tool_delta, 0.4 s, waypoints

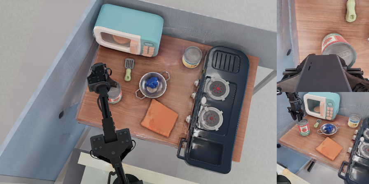R -120 1187 345, -1 100 -1, 98 1 -22, 27. Camera 1281, 0 96 26, 100 0 0

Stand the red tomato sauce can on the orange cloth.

R499499510500498500499
